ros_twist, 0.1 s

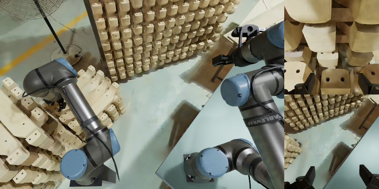R 367 -353 408, 46 0 -89, 1 -100 1, 87. L 477 689 -255, -54 48 -69, 63 78 5, 83. Camera -95 10 961, 50 -1 -87, -1 -100 1

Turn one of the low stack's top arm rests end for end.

right_twist: {linear: {x: 0.000, y: 0.000, z: 0.000}, angular: {x: 0.00, y: 0.00, z: 0.00}}
right_gripper: {position: 0.087}
left_twist: {linear: {x: 0.098, y: -0.097, z: 0.215}, angular: {x: -0.27, y: -0.24, z: -0.01}}
left_gripper: {position: 0.083}
